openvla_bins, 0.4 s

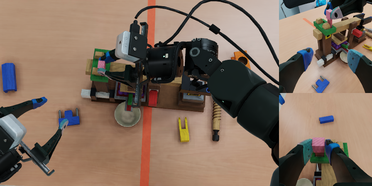R -69 -52 764, -92 3 39, 9 -95 29, 16. L -163 38 738, 67 -62 41, 71 68 -15, 51. Camera 914, 0 -29 -96

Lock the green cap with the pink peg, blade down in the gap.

128 129 130 128 128 128 0 128 128 128 128 128 128 138
